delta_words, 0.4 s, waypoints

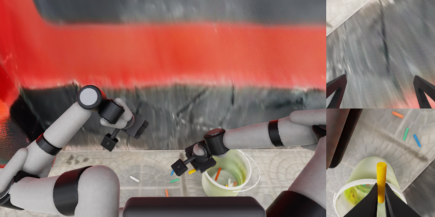R 133 789 390, 1 100 -1, -51 1 86, 9. L -118 638 495, -1 82 57, -83 -33 46, 89. Camera 1050, 0 75 66, 100 0 0

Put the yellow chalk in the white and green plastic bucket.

R right 151 down 26 away 62 tipnear 1 ccw 4 close 9
